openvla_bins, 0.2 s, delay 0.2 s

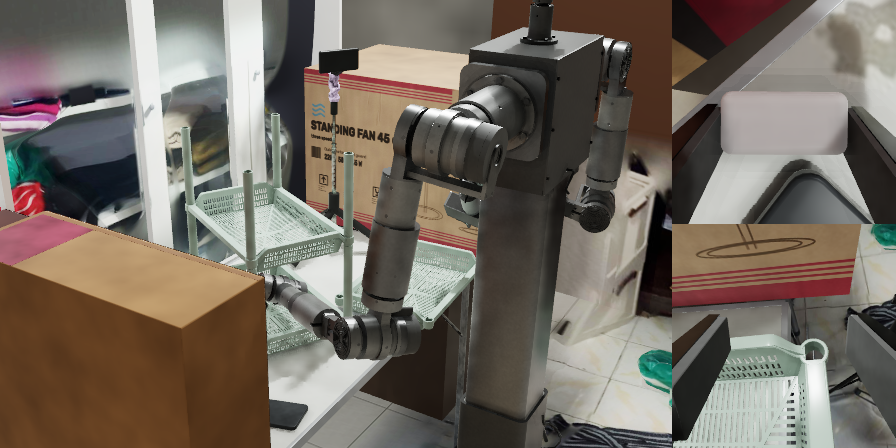R 401 10 2365, 25 34 91, 85 37 -37, 45. L -259 398 1791, -36 90 24, -35 -37 86, 43. Camera 1097, 0 -92 -39

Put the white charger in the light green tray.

128 128 128 128 128 128 144 153 105 131 130 153 141 120
